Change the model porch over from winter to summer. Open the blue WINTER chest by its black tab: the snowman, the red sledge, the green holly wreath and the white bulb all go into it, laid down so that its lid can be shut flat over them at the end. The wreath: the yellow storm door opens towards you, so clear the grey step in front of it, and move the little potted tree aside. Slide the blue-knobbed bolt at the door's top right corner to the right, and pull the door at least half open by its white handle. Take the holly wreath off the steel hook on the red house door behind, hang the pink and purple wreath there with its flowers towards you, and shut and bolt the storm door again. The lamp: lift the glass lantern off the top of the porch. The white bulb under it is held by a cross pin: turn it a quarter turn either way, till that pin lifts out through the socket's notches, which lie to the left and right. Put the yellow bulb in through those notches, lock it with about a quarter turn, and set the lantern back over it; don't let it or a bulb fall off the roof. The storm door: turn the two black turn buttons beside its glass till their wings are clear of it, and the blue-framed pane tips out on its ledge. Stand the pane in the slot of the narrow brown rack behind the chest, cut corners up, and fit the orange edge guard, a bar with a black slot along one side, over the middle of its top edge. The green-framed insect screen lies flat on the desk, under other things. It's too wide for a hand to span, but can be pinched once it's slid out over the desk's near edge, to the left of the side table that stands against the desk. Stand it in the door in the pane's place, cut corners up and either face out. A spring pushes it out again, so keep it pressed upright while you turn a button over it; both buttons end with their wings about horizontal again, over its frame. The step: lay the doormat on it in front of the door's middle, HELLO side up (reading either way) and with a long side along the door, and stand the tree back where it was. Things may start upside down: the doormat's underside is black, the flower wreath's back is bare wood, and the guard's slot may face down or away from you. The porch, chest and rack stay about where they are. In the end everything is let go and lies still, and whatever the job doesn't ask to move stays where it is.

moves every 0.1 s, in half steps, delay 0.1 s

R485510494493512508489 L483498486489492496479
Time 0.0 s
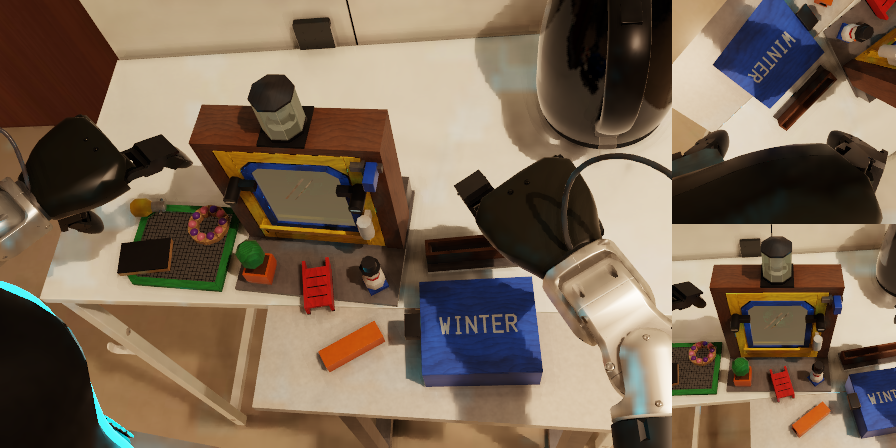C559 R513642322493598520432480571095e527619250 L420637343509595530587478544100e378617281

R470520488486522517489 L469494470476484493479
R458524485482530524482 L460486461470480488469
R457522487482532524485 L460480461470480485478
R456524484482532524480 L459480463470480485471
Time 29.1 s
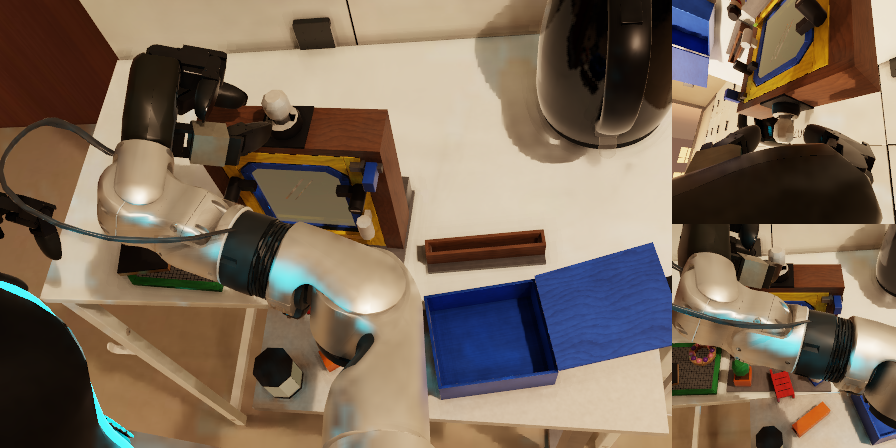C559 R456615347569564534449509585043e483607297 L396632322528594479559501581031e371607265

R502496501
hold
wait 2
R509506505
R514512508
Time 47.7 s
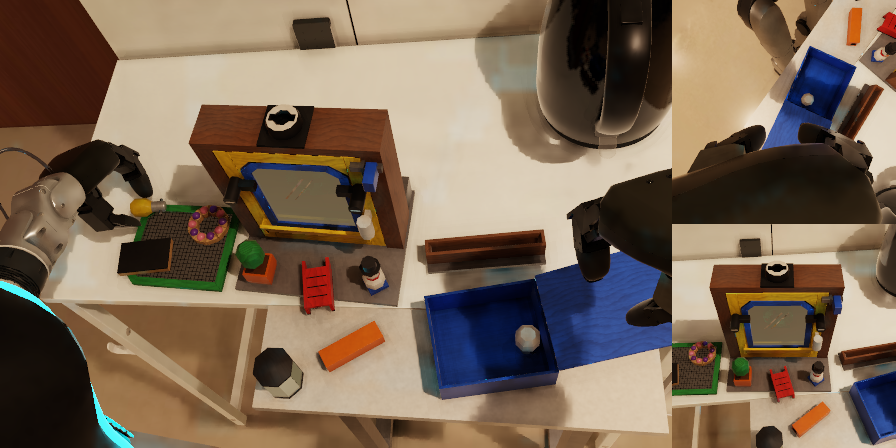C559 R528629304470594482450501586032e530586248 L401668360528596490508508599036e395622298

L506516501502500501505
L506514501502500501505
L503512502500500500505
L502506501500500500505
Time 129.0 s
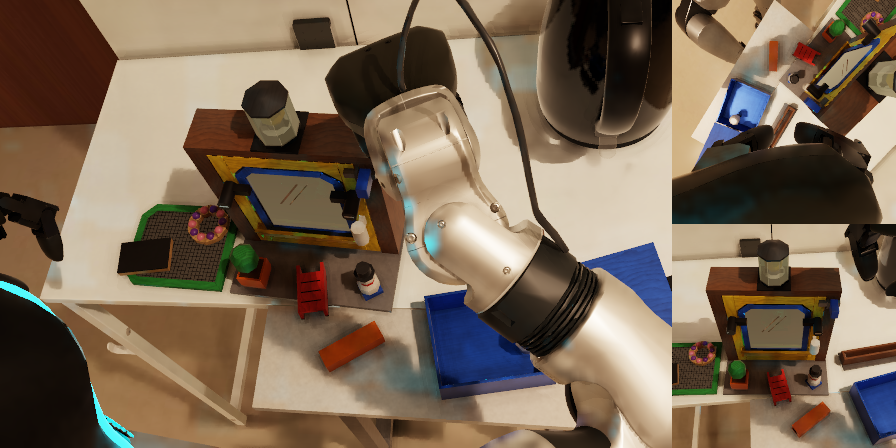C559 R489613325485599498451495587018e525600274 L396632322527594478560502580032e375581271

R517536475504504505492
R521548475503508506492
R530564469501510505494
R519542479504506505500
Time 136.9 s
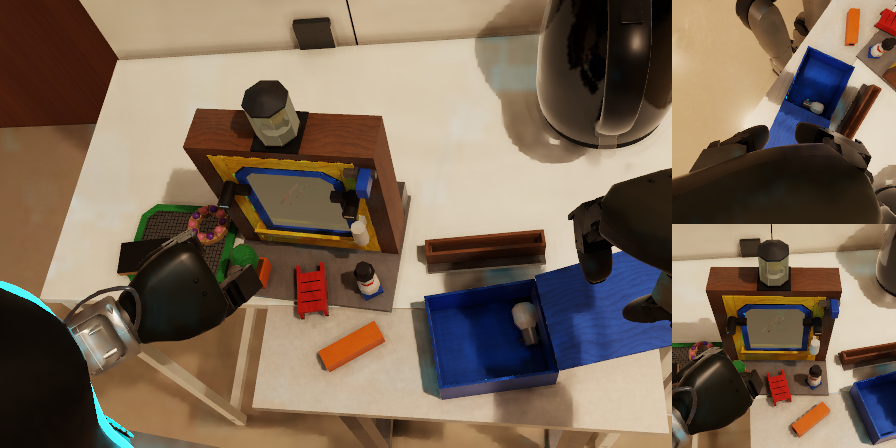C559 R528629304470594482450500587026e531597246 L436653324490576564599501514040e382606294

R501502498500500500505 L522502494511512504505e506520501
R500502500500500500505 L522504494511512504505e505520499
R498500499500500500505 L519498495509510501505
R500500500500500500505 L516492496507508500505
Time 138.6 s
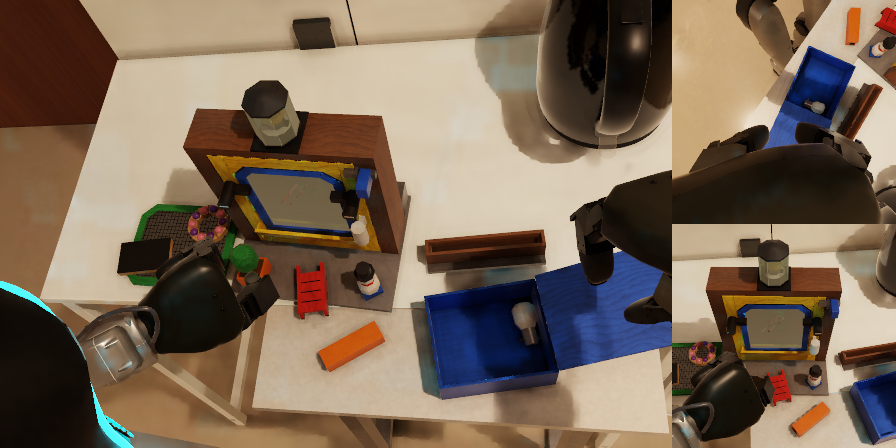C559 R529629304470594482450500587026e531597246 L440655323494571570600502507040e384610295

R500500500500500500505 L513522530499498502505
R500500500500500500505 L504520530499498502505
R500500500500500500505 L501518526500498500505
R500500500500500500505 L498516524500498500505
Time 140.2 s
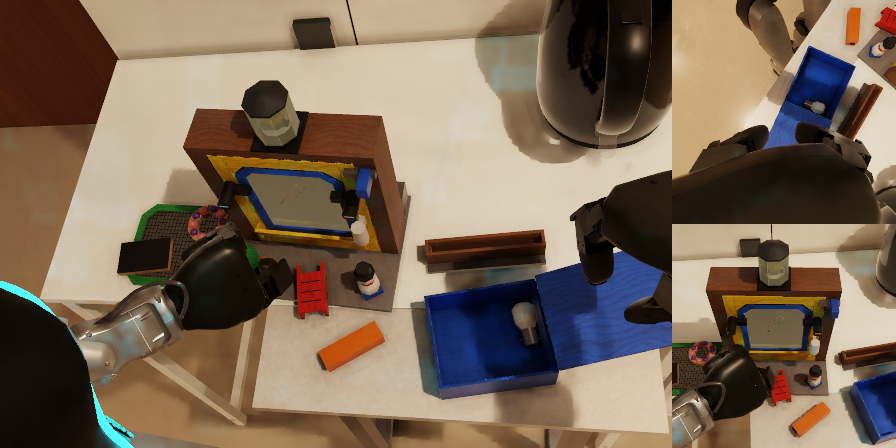C559 R529629304470594482450500587026e531597246 L441662331493572569600503507025e388614297

R500500500500500500505 L499498502500500500479
R500500500500500500505 L499498502500500500479
R500500500500500500505
R500500500500500500505
R500500500500500500505
R500500500500500500505
R500500500500500500505 L500480500
R500500500500500500505 L499462502
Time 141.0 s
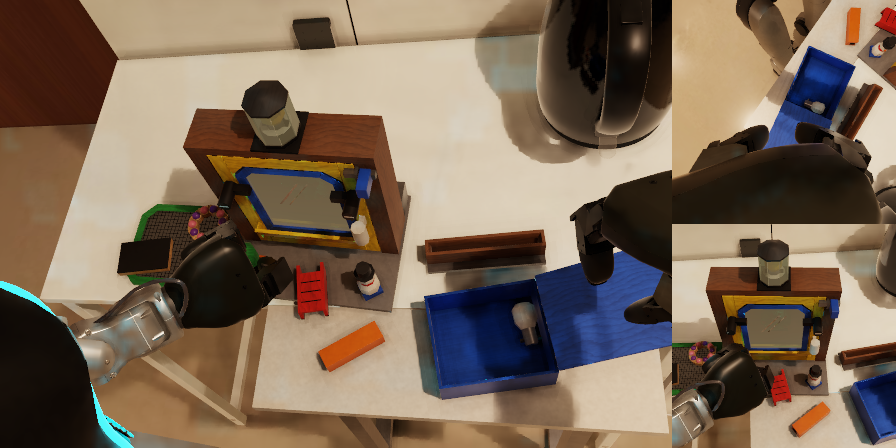C559 R529629304470594482450500587026e531597246 L441662332492572569600503507025e387613297

R500500500500500500505 L474458508500494500490
R500500500500500500505 L451466513500488500490
R500500500500500500505 L451478513498488499490
R500500500500500500505 L449486517499488497490
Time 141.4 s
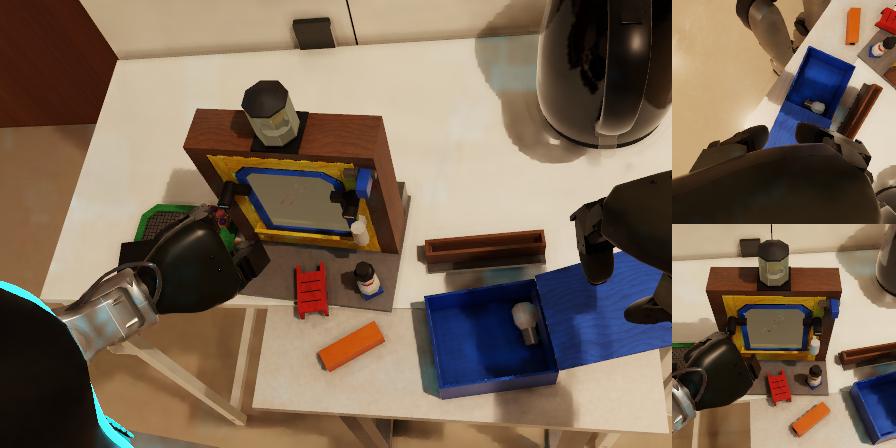C559 R529629304470594482450500587026e531597246 L433655334488571569599504513025e383607295

R500500500500500500505 L441492519498488499490
R500500500500500500505 L427494523498486499490
R500500500500500500505 L423500522497486501490
R500500500500500500505 L421504521498484499490
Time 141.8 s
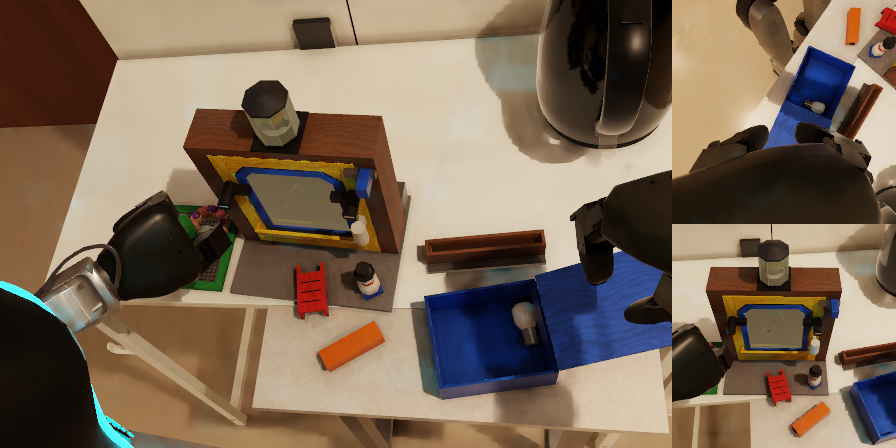C559 R529629304470594482450500587026e531597246 L422653338483571568598504520025e380603292

R500500500500500500505 L420506523498484499490
R500500500500500500505 L417508524500484500490
R500500500500500500505 L417510524499486502490
R500500500500500500505 L415510523499486502490
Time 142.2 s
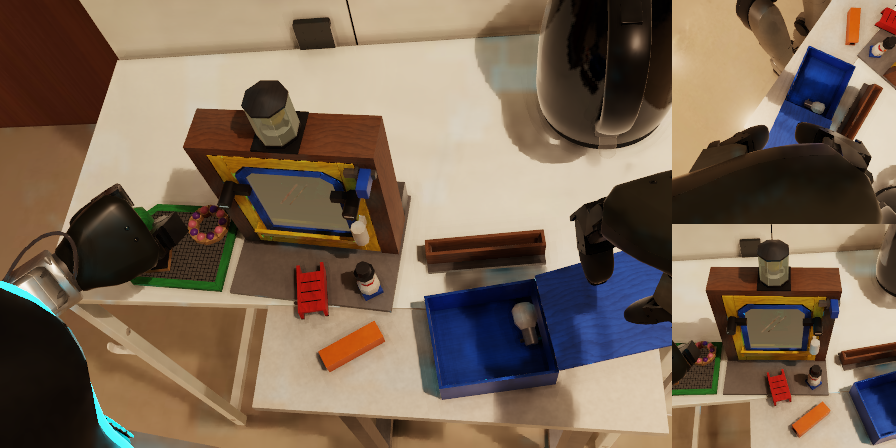C559 R529629304470594482450500587026e531597246 L409654342478571566596503528025e378600289

R500500500500500500505 L413512524499486502490
R500500500500500500505 L411514523500484500490
R500500500500500500505 L414514522500484500490
R500500500500500500505 L423514522500486500490
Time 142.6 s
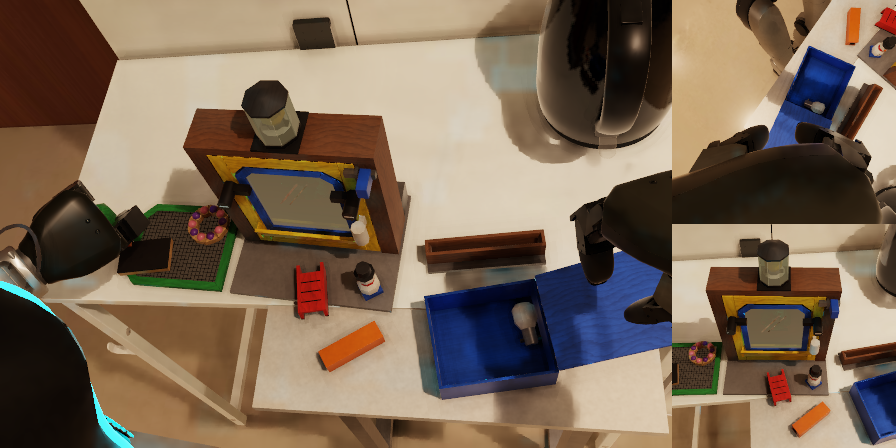C559 R529629304470594482450500587026e531597246 L396656346474572565594502534025e378601289

R500500500500500500505 L431514520500488500490
R500500500500500500505 L437514517499488502490
R500500500500500500505 L455508511499490502490
R500500500500500500505 L461510508499492502490
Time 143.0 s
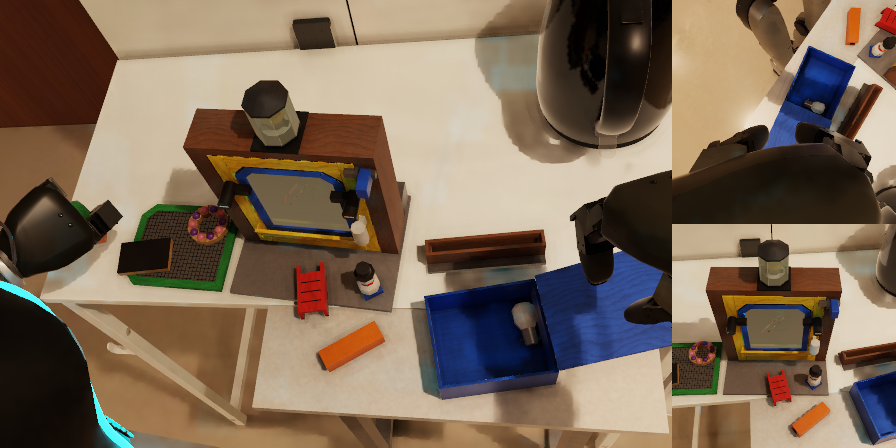C559 R529629304470594482450500587026e531597246 L387658349472572563592502539025e378603289

R500500500500500500505 L465514505500494500490
R500500500500500500505 L465516505500494500490
R500500500500500500505 L466512506501492503490
R500500500500500500505 L475512504501494503490
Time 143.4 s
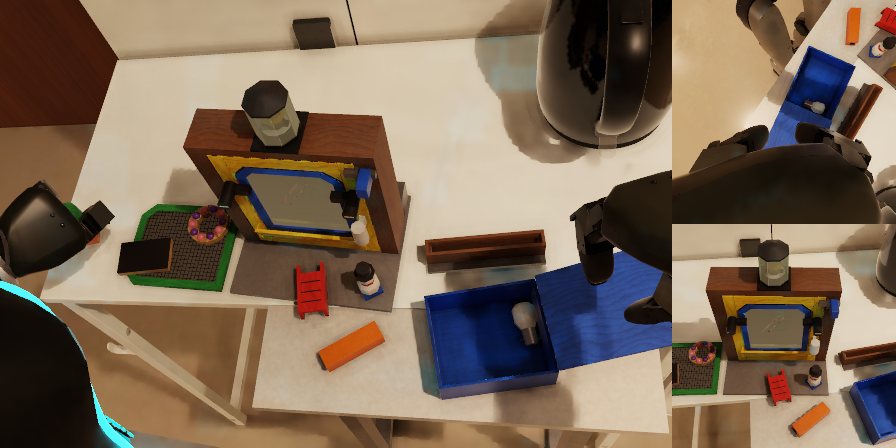C559 R529629304469594482450500587026e531597246 L384660350472572563592501540025e379606290

R500500500500500500505 L481514501501494503490
R500500500500500500505 L482516499
R500500500500500500505 L484516500
R500500500500500500505 L483512502
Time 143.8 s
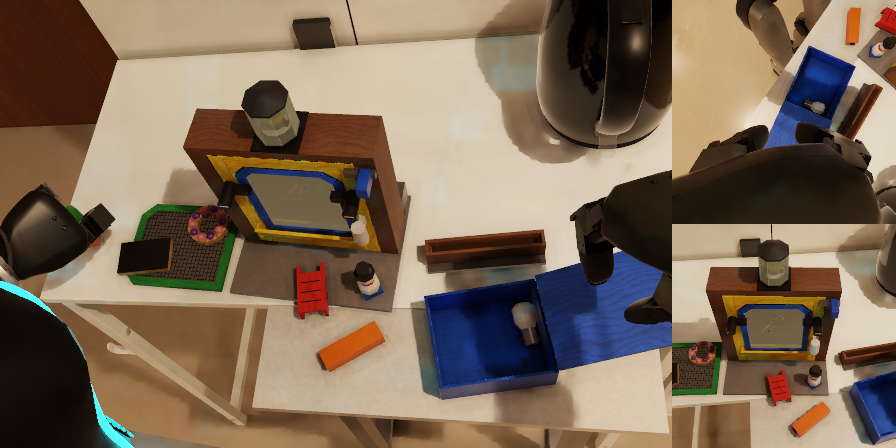C559 R529629304469594482450500587026e531597246 L384663350472573563592501540025e380608291

R500500500500500500505 L481506501
R500500500500500500505 L482502499
R500500500500500500505 L485502498
R500500500500500500505 L488502497
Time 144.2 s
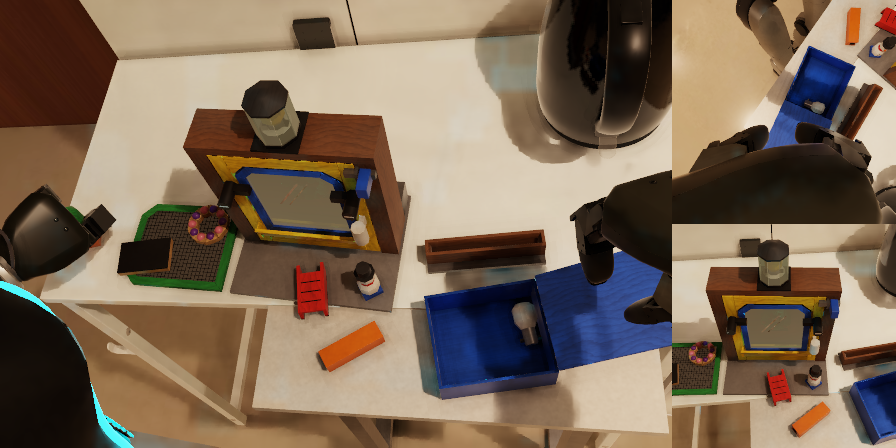C559 R529629304469594482450500587026e531597246 L383663350471572563591501541025e381609291

R500500500500500500505 L488502497499496502525
R500500500500500500505 L489502498499498502525
L491502499499498502518
L495502497499498502513
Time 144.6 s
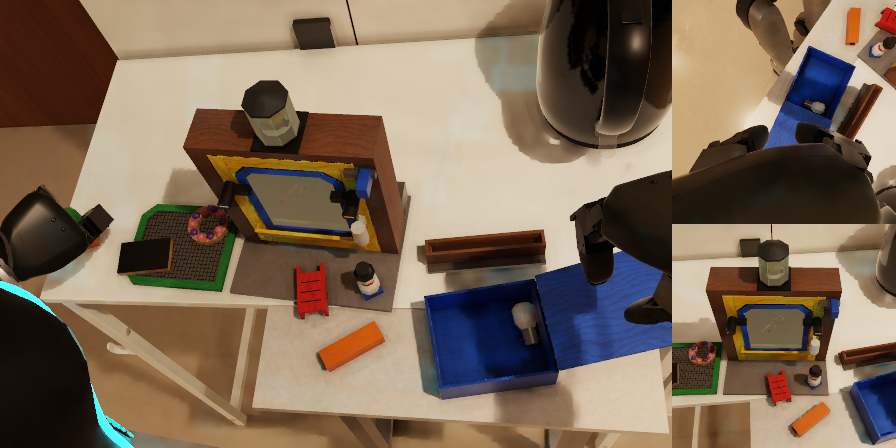C559 R529629304469594482450500587026e531597246 L382663351470572563591502542034e381609291

L499502497500500500509
L501502498500500500508
L497500501500500500507
L500500500500500500506
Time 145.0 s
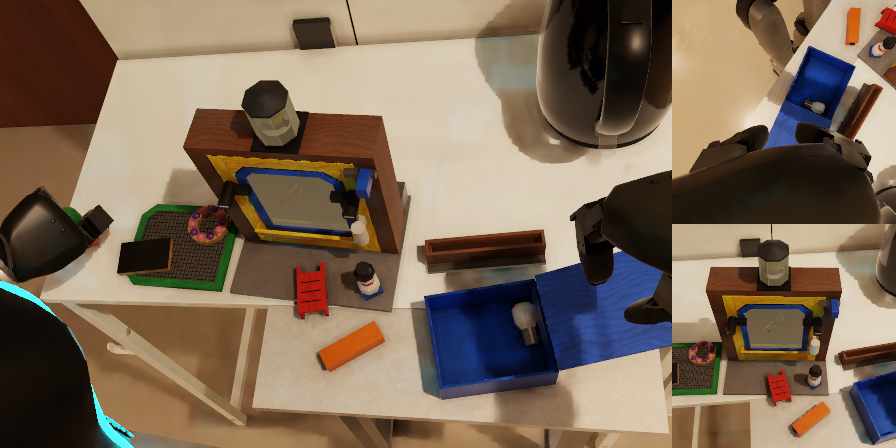C559 R529629304469594482450500587026e531597246 L382664350469572562591502542037e381609291

L500500500500500500506
L503500499500500500505
L502500501500500500505
L500500500500500500505
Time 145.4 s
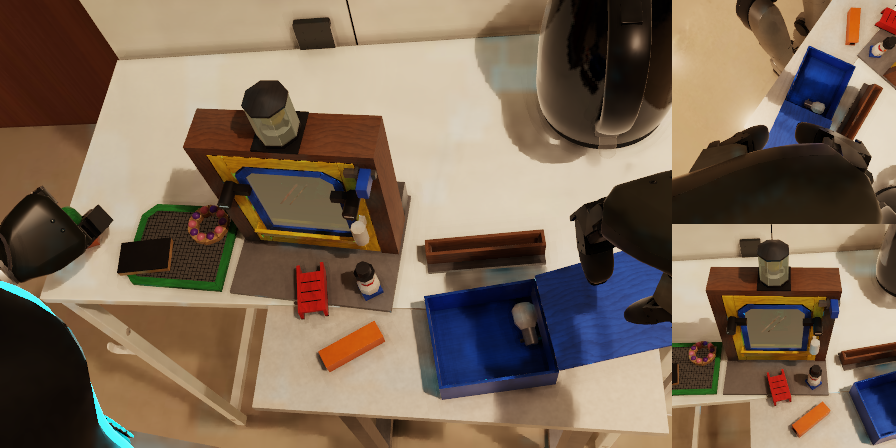C559 R529629304469594482450500587026e531597246 L382664350470572562591502542038e381609291

L497500501499500502505
L500500500500500500505
L500500500500500500505
L500498500500500500505
L500498500500500500505
R475514507511494493505 L509480484
R448528514524488486505 L516462468
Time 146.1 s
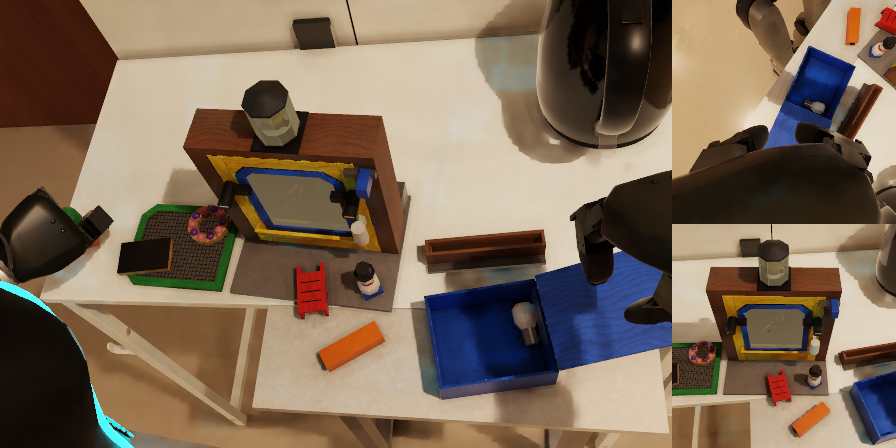C559 R528630304470594483450500587026e531597245 L382663349469572562590502543038e380608290

R455520514521488487505 L520470473
R453514521527486485507 L527478474490500490496
R447520525531486483507 L523476472480494482500
R456520516521488487506 L517480478483494486500
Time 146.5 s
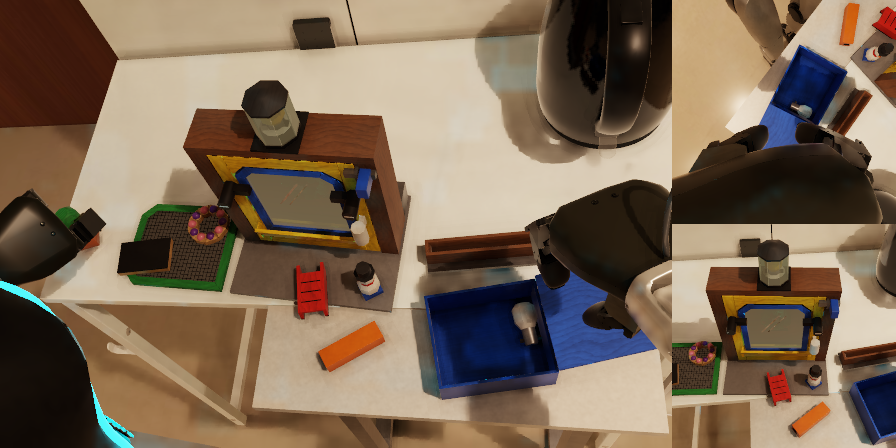C559 R518636306479598495443492582028e531598242 L383657344469576558589502545038e377601287

R453520517525488484507 L524482479480490479500
R445528519526486483507 L523478476475488476500
R455524514520488486507 L520480481481490480500
R455524514522488485508 L523480481480492479500
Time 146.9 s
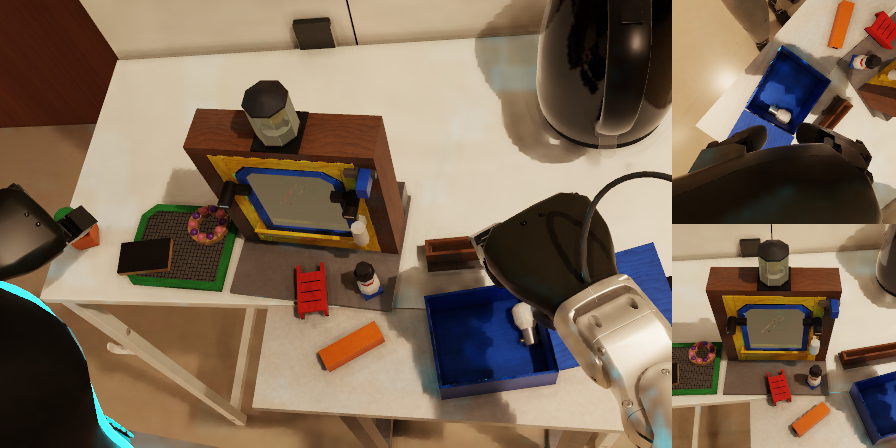C559 R510639309486599508436485575029e531603242 L385653341474585546586499551038e375594284

R446532513526486483507 L522476478475488476500
R455524511521488487506 L517478482480492482500
R454526513522486482507 L521480480480490479495
R443532515525484480507 L521476475475488476495
